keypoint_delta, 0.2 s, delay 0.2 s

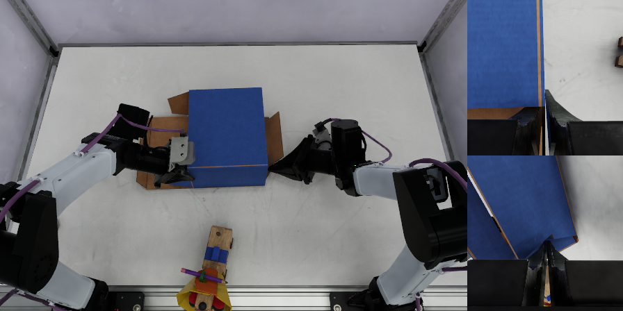R 92 817 349, -79 49 37, 40 86 -30, 0. L -110 789 313, 84 54 -1, 1 -2 -100, 3. Camera 869, -1 91 42, 100 1 0

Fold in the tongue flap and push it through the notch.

R493484512502492511502493514 L502504500502495499502496490
